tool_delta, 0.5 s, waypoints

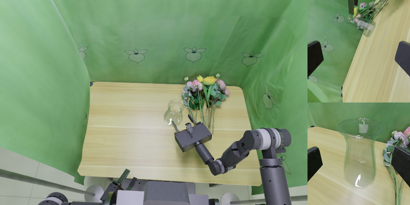R 158 1080 412, -38 34 86, 91 -1 41, 86. L -99 1122 140, 51 8 86, 34 90 -28, 86. Camera 1246, 1 90 43, 100 -1 0

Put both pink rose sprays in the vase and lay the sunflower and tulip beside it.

R498504557500501500500 L500500500500500500500
